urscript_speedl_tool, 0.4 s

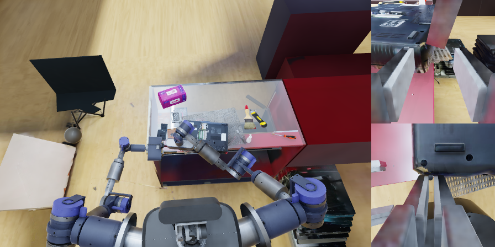R -50 1295 612, 3 97 25, 99 -1 -11, 4. L -96 1304 616, 98 17 4, 4 0 -100, 30. Camera 1342, -2 85 53, 100 2 0

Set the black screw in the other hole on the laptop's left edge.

speedl(in_tool([0.011, -0.003, -0.011, 0.00, 0.00, 0.00]), a=5) # right
rq_move(251) # right
speedl(in_tool([0.000, 0.000, 0.000, 0.00, 0.00, 0.00]), a=5) # left
rq_move(170) # left
